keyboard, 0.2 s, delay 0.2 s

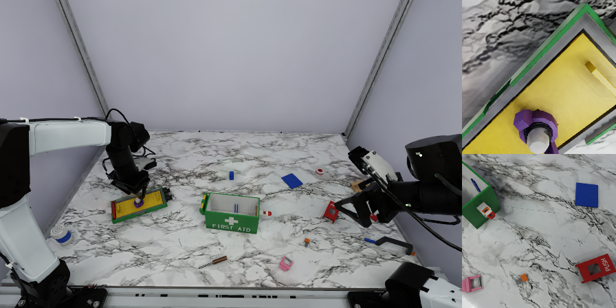R 286 406 335, -43 69 58, 81 1 59, 95. L -299 568 470, -1 100 0, 92 0 -39, 49. Camera 643, 1 65 76, 100 -1 0

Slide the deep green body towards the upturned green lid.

L> f1
